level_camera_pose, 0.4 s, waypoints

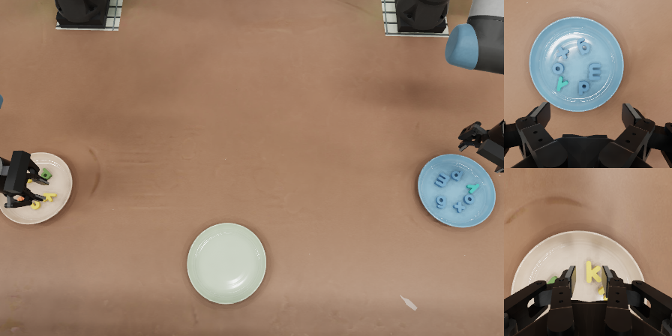R -560 989 279, 22 97 0, -5 1 -100, 32. L 522 895 326, 1 100 1, -81 0 59, 85. Camera 1055, -1 95 32, 100 2 0
R360747320522597500495501400032 L630724331501600501419500559085

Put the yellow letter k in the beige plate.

R352725331505600500495500400085 L630724331501600499420501560085
